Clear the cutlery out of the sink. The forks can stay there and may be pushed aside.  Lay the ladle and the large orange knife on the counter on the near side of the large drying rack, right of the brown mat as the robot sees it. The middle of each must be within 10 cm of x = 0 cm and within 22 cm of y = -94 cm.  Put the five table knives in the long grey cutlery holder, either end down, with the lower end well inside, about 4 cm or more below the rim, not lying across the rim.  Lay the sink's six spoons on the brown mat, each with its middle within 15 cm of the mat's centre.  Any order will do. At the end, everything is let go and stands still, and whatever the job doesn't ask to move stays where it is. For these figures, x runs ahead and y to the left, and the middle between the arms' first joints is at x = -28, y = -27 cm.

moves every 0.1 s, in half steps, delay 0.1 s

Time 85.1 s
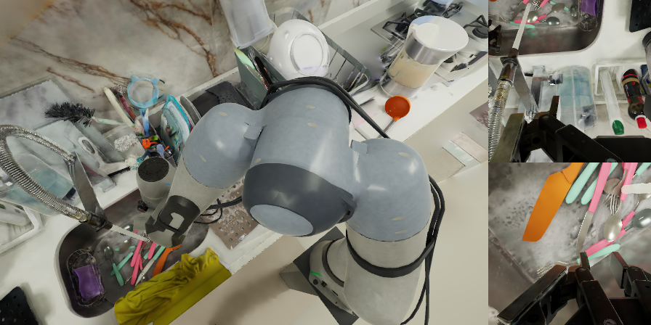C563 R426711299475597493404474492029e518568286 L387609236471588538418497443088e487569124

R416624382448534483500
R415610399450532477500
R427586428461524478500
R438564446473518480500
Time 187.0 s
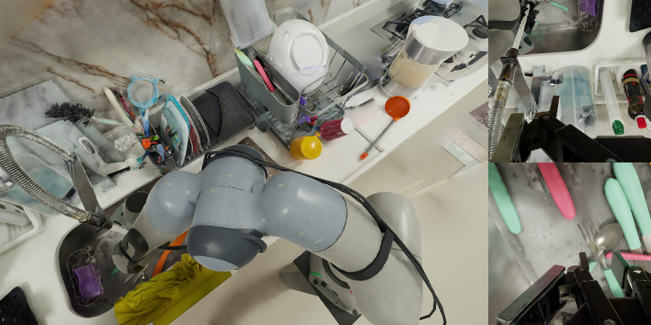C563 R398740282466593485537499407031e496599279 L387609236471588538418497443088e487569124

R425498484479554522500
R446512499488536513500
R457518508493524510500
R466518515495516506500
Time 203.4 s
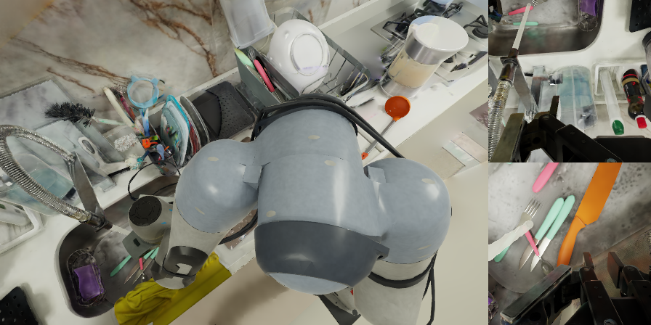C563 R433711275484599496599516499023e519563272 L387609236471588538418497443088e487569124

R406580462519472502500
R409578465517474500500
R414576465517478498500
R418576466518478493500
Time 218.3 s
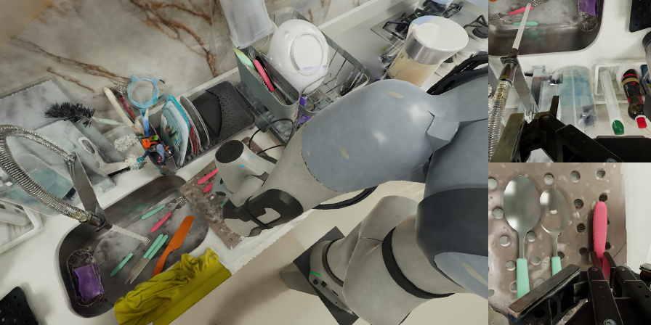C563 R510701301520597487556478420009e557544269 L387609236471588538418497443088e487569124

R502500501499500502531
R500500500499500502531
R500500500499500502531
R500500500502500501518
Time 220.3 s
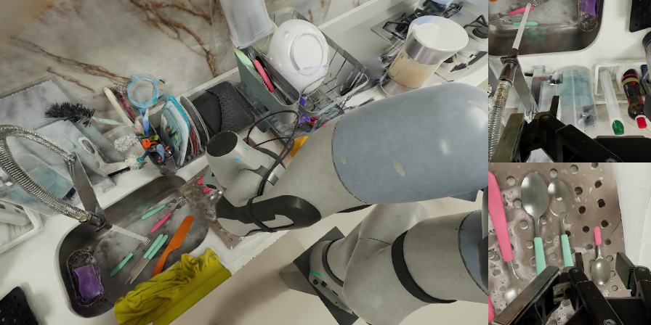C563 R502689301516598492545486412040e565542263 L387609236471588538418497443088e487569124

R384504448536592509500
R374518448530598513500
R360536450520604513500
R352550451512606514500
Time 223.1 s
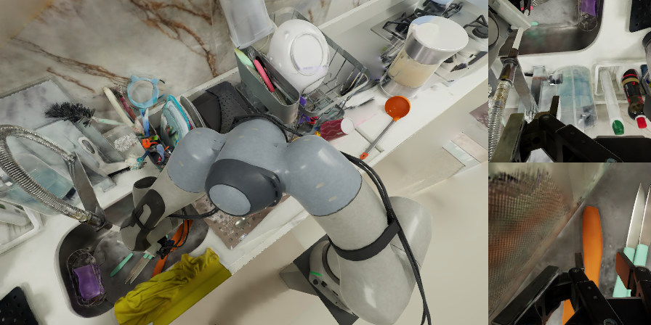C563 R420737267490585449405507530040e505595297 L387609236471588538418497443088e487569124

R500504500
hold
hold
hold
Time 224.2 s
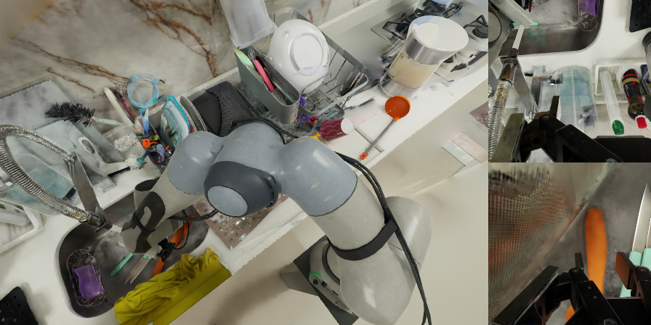C563 R420741264491585447405509530040e503599297 L387609236471588538418497443088e487569124

R485552474
R485540484505500504500
R487530490505498504500
R489526492505498504500
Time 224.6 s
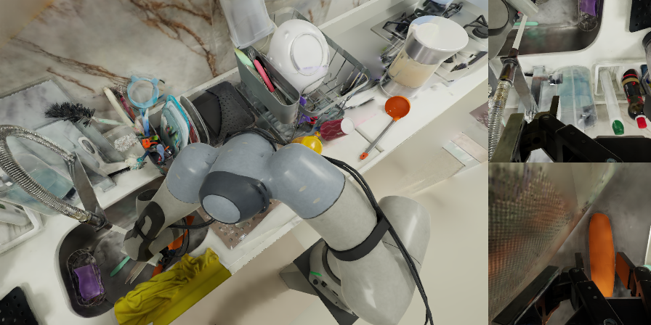C563 R419749259491584447405509530040e501605296 L387609236471588538418497443088e487569124

R490526493505498504500
R492522494506498502500
R492516497508498503500
R493512500508498503500
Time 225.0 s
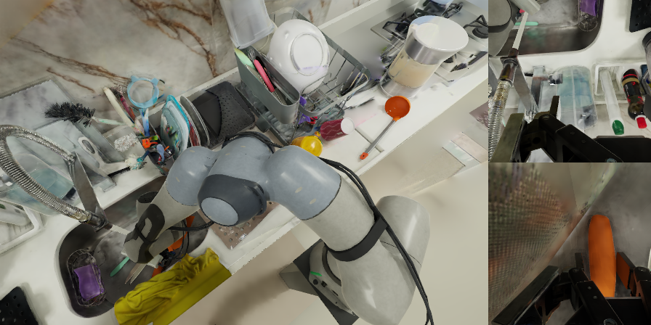C563 R418751258491584447405509531040e500608295 L387609236471588538418497443088e487569124

R496510502508498503500
R498508503506498502500
R498508503506498502500
R499508504
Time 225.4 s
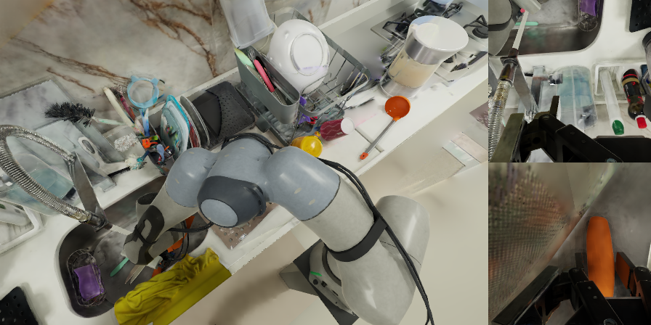C563 R418751258490584447405508531040e499608295 L387609236471588538418497443088e487569124

R500508503
R500504503
hold
hold
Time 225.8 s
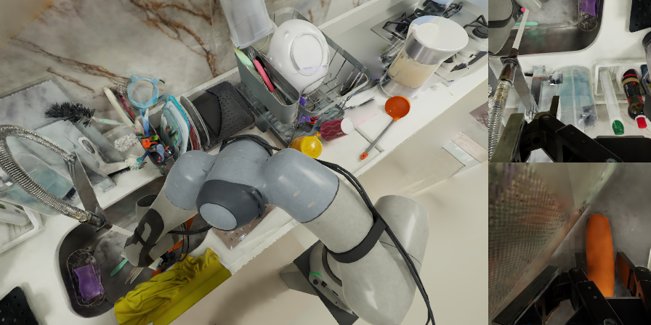C563 R418752258490585449405507530040e499608293 L387609236471588538418497443088e487569124

hold
hold
hold
hold
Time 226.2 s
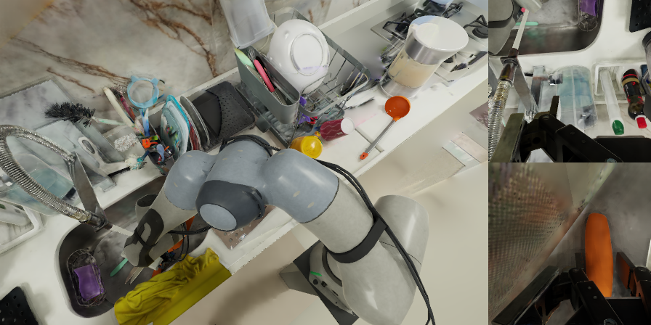C563 R417752258490586449405507530040e499608293 L387609236471588538418497443088e487569124

hold
R503500500500500500460
R503500500500500500460
R503500500500500500463
R503500500500500500475
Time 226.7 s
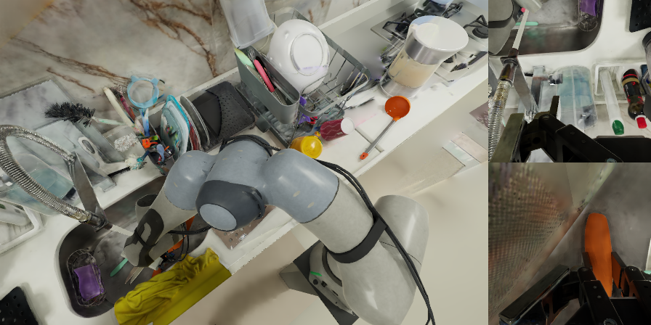C563 R417752258490586449405507530025e499608293 L387609236471588538418497443088e487569124

R503500500500500500475
R503500500500500500475
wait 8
R501480498497498500490
R500460500493498500490
R500424503497490508490
R498388506502484517490
R504358515516474529490
R511342526530468537490
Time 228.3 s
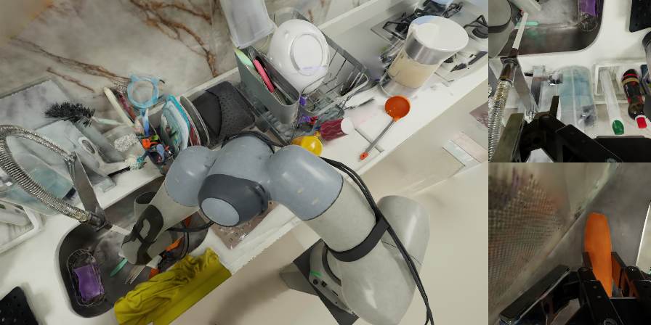C563 R416746259487585449404501527025e501604294 L387609236471588538418497443088e487569124

R525338536546460539490
R536340542556456539490
R550348547555460533490
R556354552554466528490
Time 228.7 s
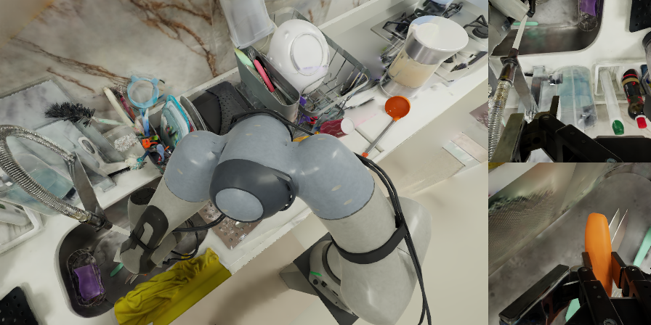C563 R415726264475590464403476506025e508585292 L387609236471588538418497443088e487569124

R570366557542480517490
R578374566533490510490
R589382569518504503490
R595388573506514499490
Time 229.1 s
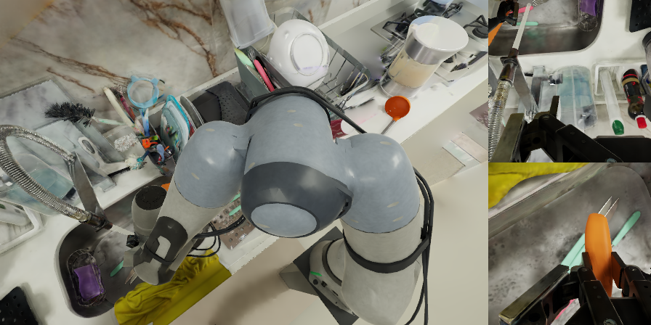C563 R423709271469593478406467491025e519568286 L387609236471588538418497443088e487569124

R607396575493526492490
R613402572484532488490
R631400573474542481490
R643396572470548477490
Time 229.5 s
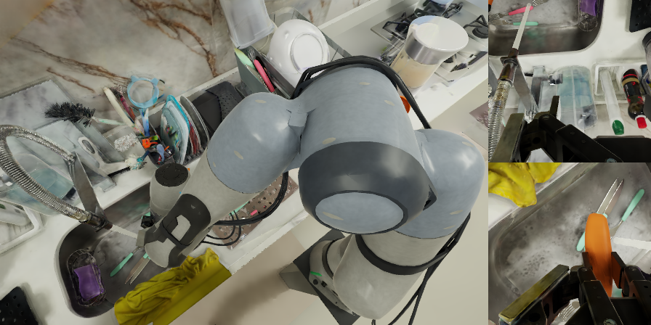C563 R438697283470593479405470505025e534556284 L387609236471588538418497443088e487569124

R660394570472552474490
R671394565476554475490
R678400556483554472490
R684406548489554472490
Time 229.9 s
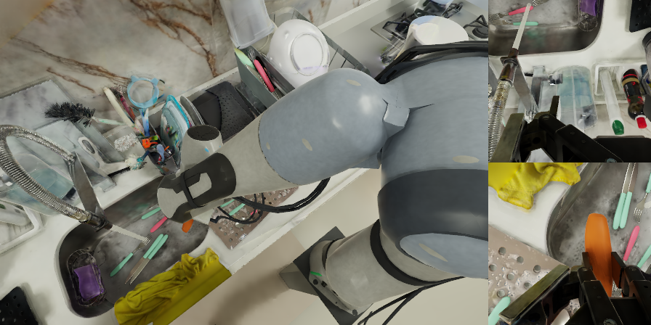C563 R462687295477593470406487533025e550546273 L387609236471588538418497443088e487569124

R684414540493554472490
R684420535498554473490
R679430531502548477490
R674438530505544476490
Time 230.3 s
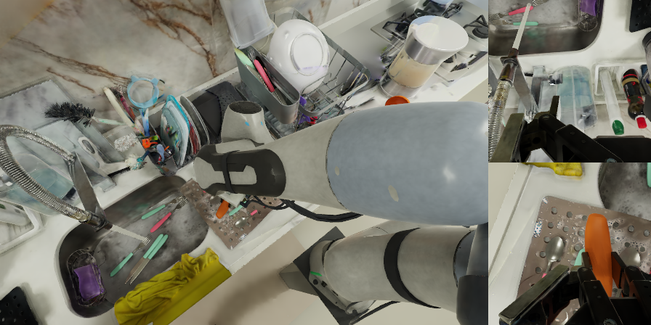C563 R491679302484594469417504556025e562543253 L387609236471588538418497443088e487569124

R667446530506536482490
R660452532505532486490
R652462537503526492490
R648468539502520497490
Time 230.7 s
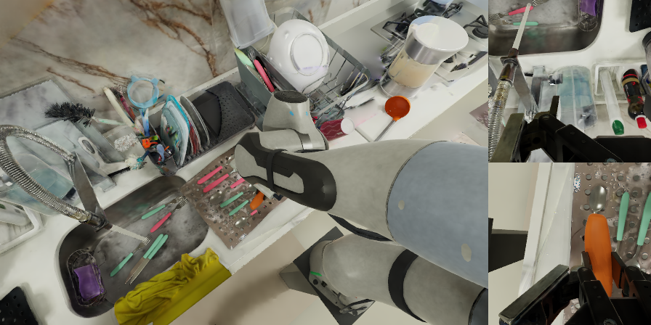C563 R518675307489596473429512570025e567545237 L387609236471588538418497443088e487569124

R634478541500512503490
R624484541498506509490
R612490544496498515490
R604496545497494518490
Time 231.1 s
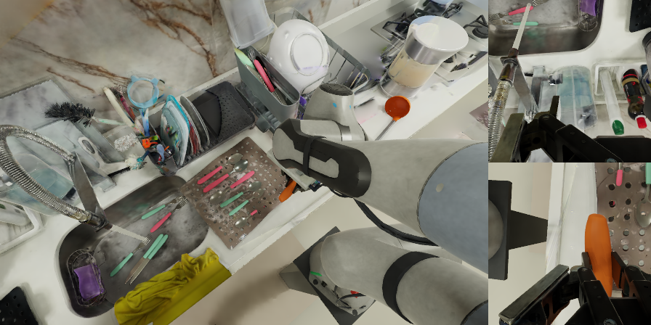C563 R541676313488596473435513575026e568546233 L387609236471588538418497443088e487569124

R594504548494490521490
R587512550492488524490
R584520558492486524490
R585524566492486524490
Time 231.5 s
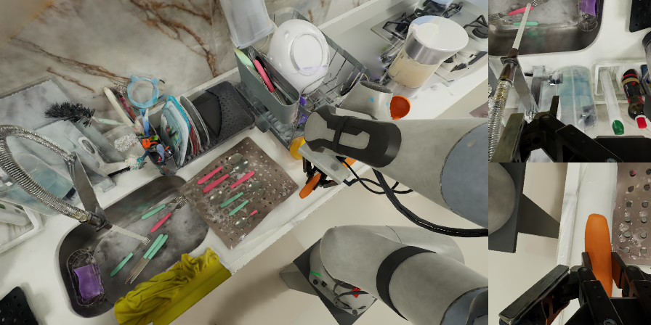C563 R557678316480594471431507572026e568544240 L387609236471588538418497443088e487569124

R583528569490486523490
R581530568492488521490
R572532564493488520490
R566534562494488518490
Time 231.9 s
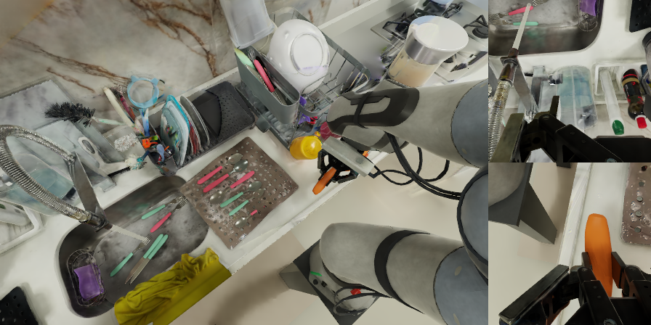C563 R569684321472590467426501567026e572542257 L387609236471588538418497443088e487569124

R551540556495490516490
R540546550498490513490
R525550544497492510490
R513554540498494509490
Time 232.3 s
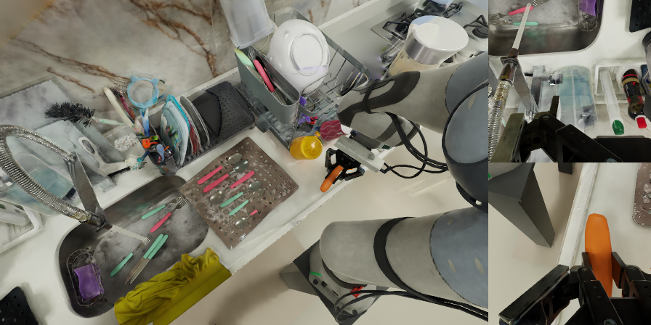C563 R576691325467587463422498563026e576543274 L387609236471588538418497443088e487569124

R505546536501498508490
R501538536501500508490
R498530536502502507490
R498526536502502507490
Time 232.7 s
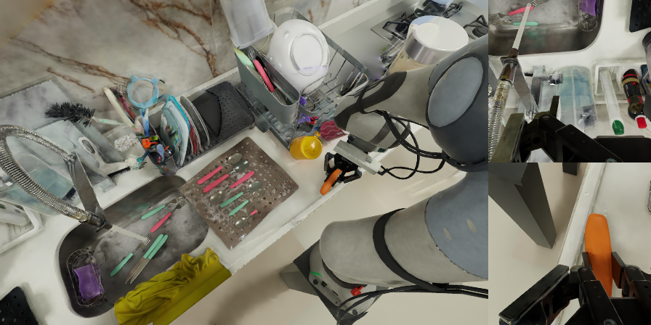C563 R578699326467586460420498560026e578546285 L387609236471588538418497443088e487569124

R496514535504504505490
R495504534504504505490
R495498534504504505490
R493492532505504506490
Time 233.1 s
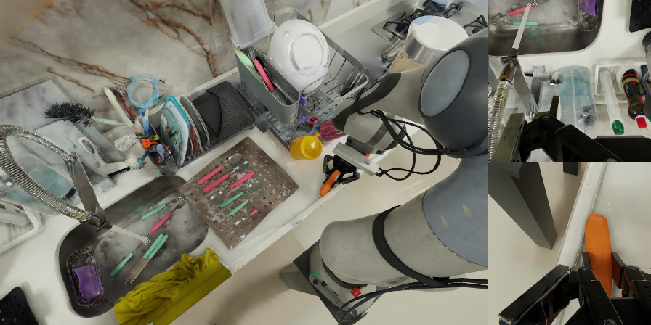C563 R579702326467585459420498560026e578548289 L387609236471588538418497443088e487569124

R493492532505504506490
R493492532504504505490
R495494526
R497496518
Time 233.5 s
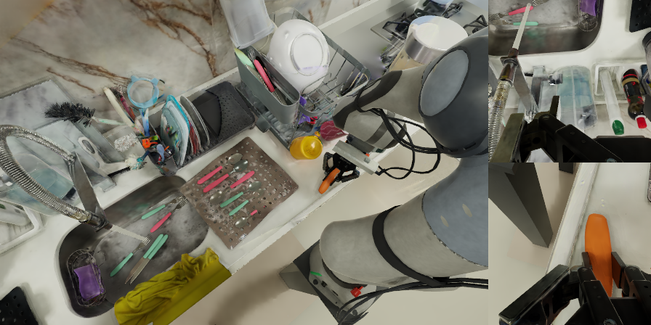C563 R578702329465586462421496561026e578548289 L387609236471588538418497443088e487569124

R495498506
hold
R498498496
R498498496
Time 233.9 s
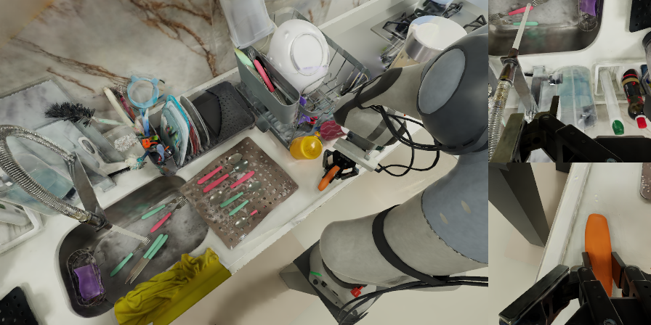C563 R578702330464585462422495562026e579548290 L387609236471588538418497443088e487569124

hold
hold
hold
hold
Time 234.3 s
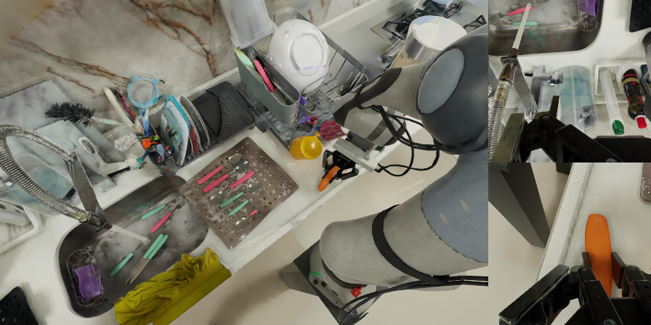C563 R578702330464585461421495562026e578548290 L387609236471588538418497443088e487569124

hold
R501498498501500498514
R501498498501500498510
R500498500501500498510
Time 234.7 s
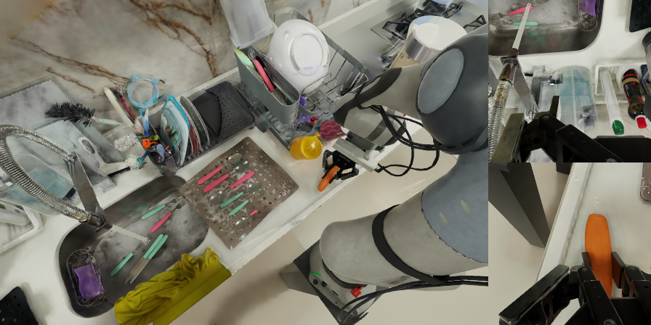C563 R578702330464585461421495562029e578548290 L387609236471588538418497443088e487569124

hold
hold
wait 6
R506480502
R511464506
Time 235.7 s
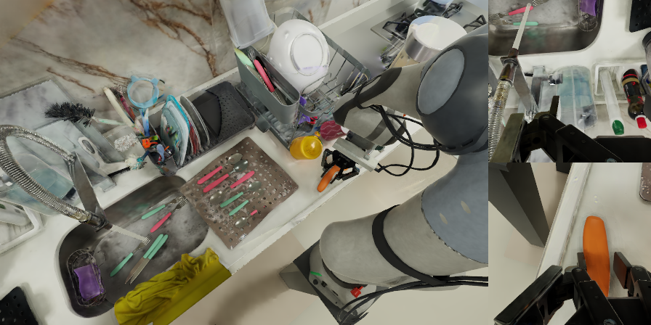C563 R578701331464585462421495561035e578548290 L387609236471588538418497443088e487569124

R514446508
R516432509
R509428502
R498430493497498498500
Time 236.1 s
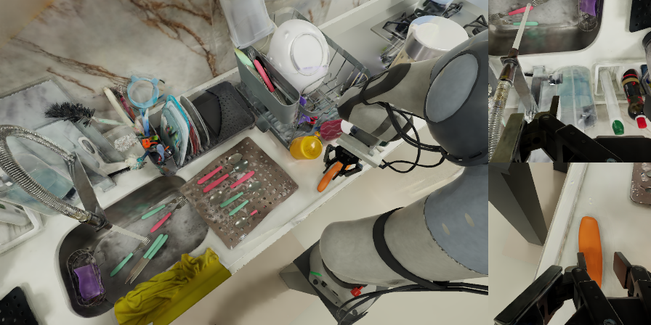C563 R578695332463586464422493562035e578546285 L387609236471588538418497443088e487569124

R480444480497496498500
R467456468498496496500
R456468455498494496500
R450474450498494496500
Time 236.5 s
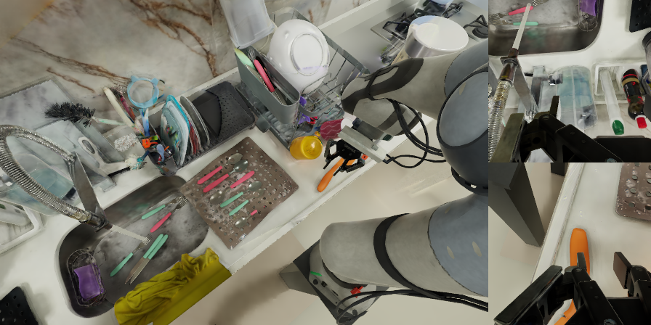C563 R575687332463586464421491561035e576544276 L387609236471588538418497443088e487569124

R447478448
R444478451500496497500
R439480452
R432480454501498498500
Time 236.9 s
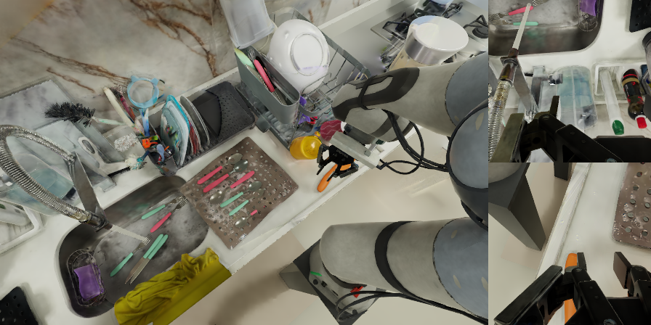C563 R567684325465586463419492558035e574542267 L387609236471588538418497443088e487569124

R414480451
R400480447501498498500
R374484441
R355486437501496496500
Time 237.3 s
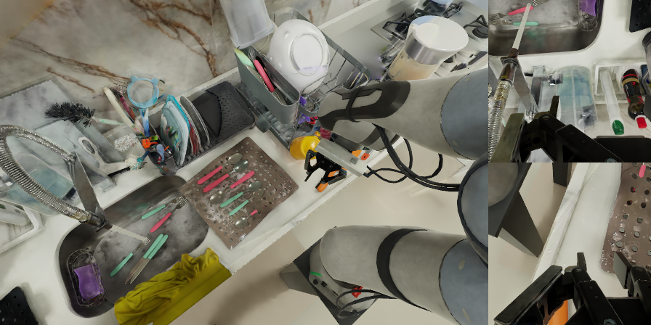C563 R555682318465586462418492556035e572542258 L387609236471588538418497443088e487569124

R339494435499496494500
R331500436499494492500
R325508440498496493500
R323514446498496493500
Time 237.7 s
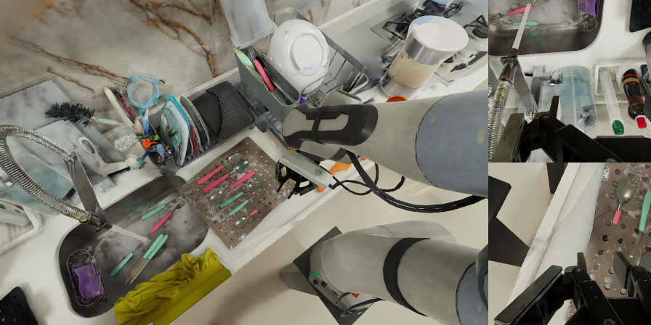C563 R530681308468586460416493553035e570542250 L387609236471588538418497443088e487569124

R324522448499496494500
R323530453
R327538458497498498500
R332544464497500498500
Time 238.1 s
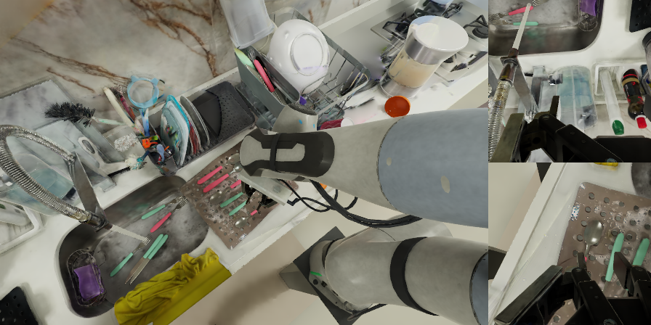C563 R505682299471588463414493551035e568542251 L387609236471588538418497443088e487569124

R346548469
R354548471496502499500
R363550473
R370548473497504500500
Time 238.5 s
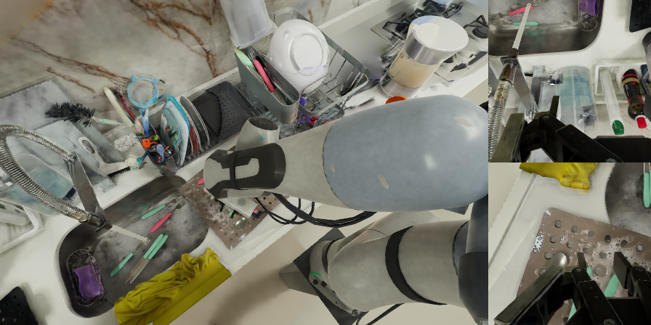C563 R486687295472590465414492550035e560543261 L387609236471588538418497443088e487569124

R373550473497504500500
R374552471500504500500
R374558471500504500500
R376562472501504498500
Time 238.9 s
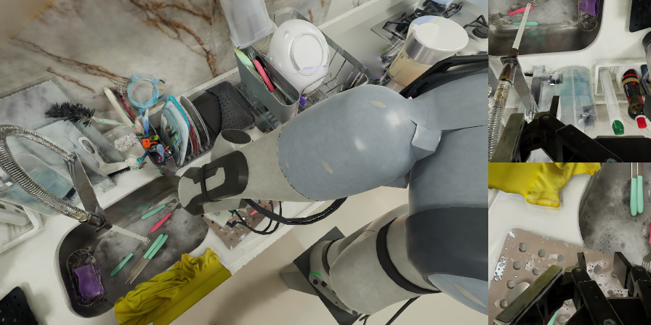C563 R470692292472591469414490550035e551545270 L387609236471588538418497443088e487569124

R381570476502504497500
R384576481504502495500
R388584486505502494500
R392590491506504492500
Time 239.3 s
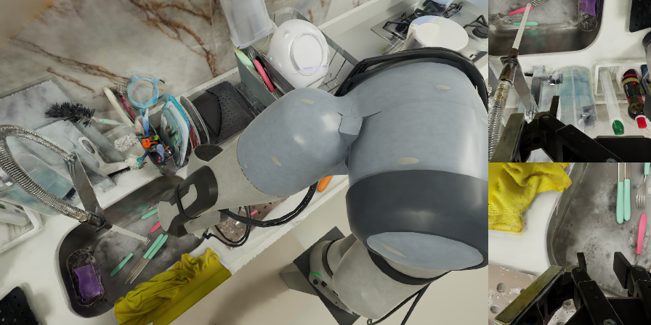C563 R456698289472593475415488551035e540551278 L387609236471588538418497443088e487569124

R397600498509506492500
R400610500513506490500
R398626506515506486500
R394642508518506483500
